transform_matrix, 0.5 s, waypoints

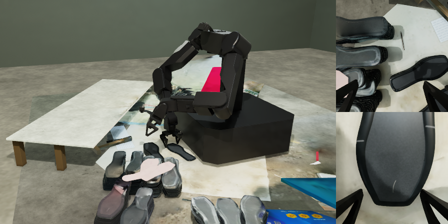R 266 -56 15, -2 4 -100, 97 23 -1, 89. L 475 139 224, 45 -21 -87, -44 -90 0, 100. Camera 928 1612 891, -34 -88 -34, -93 36 0
right matrix: -0.231 0.973 -0.024 0.266 0.972 0.232 0.043 -0.056 0.047 -0.013 -0.999 0.015; gripper: 0.089
left matrix: 0.781 -0.437 0.446 0.475 -0.381 -0.900 -0.213 0.139 0.494 -0.004 -0.870 0.224; gripper: 0.100

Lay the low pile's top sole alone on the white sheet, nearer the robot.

right matrix: -0.212 0.977 -0.012 0.273 0.976 0.212 0.046 -0.056 0.047 -0.002 -0.999 0.039; gripper: 0.090
left matrix: 0.782 -0.435 0.446 0.475 -0.380 -0.900 -0.212 0.139 0.493 -0.004 -0.870 0.223
